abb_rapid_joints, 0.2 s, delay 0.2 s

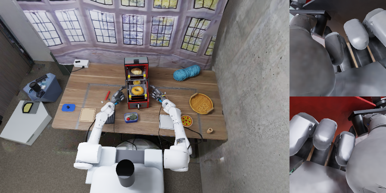R joints -43 -20 -13 -85 69 -31 -12, 679 -94 139, 54 80 26, -37 -5 93, 16, tips -41 -152 233, -41 -177 234, -15 -137 142, 7 -135 145, 23 -142 130. L joints 54 16 8 -99 -67 25 28, 648 140 138, 72 -65 26, 37 5 -93, 16, tips -34 151 228, -35 178 230, -12 139 145, 10 140 147, 28 145 133. Camera -161 -49 1350, 52 0 -86, 4 -100 2
T_ROB_R: MoveAbsJ [-42.7,-20.0,-12.9,-85.3,68.8,-30.7,-11.5], vmax, fine, tool0;
T_ROB_R: g_MoveTo 16.0;
T_ROB_R: Set_thumb [-40.7,-152.2,232.8];
T_ROB_R: Set_index [-40.6,-176.8,234.4];
T_ROB_R: Set_middle [-14.6,-136.7,142.3];
T_ROB_R: Set_ring [7.4,-135.4,145.0];
T_ROB_R: Set_little [23.1,-141.6,129.7];
T_ROB_L: MoveAbsJ [54.3,15.7,7.8,-98.8,-67.1,24.7,27.5], vmax, fine, tool0;
T_ROB_L: g_MoveTo 15.6;
T_ROB_L: Set_thumb [-33.7,151.5,227.8];
T_ROB_L: Set_index [-34.7,178.5,229.8];
T_ROB_L: Set_middle [-12.3,139.2,144.7];
T_ROB_L: Set_ring [10.2,140.3,146.7];
T_ROB_L: Set_little [28.3,144.8,133.3];

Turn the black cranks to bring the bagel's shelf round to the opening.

T_ROB_R: MoveAbsJ [-44.7,-20.9,-10.4,-92.1,72.0,-34.0,-16.0], vmax, fine, tool0;
T_ROB_R: g_MoveTo 3.4;
T_ROB_L: MoveAbsJ [56.0,16.2,6.3,-105.3,-69.6,27.4,31.9], vmax, fine, tool0;
T_ROB_L: g_MoveTo 4.0;
T_ROB_L: Set_index [-34.7,178.4,229.7];
